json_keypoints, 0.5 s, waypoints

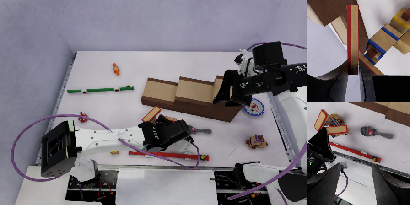R 227 -198 272, 37 42 -83, 3 -89 -45, 53. L 223 11 132, 68 -23 -70, -55 47 -69, 15. Camera -110 32 836, 51 2 -86, 1 -100 -2
{"right": {"points": [182.3, -248.3, 371.6, 226.0, -164.8, 288.7, 227.9, -230.4, 256.0]}, "left": {"points": [141.7, 39.5, 215.3, 213.2, 19.7, 119.3, 232.8, 3.1, 143.9]}}

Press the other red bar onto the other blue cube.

{"right": {"points": [215.4, -213.7, 365.4, 243.1, -122.5, 283.4, 218.2, -181.1, 244.0]}, "left": {"points": [140.2, 52.2, 255.7, 242.9, 40.2, 194.0, 248.5, 28.3, 209.0]}}
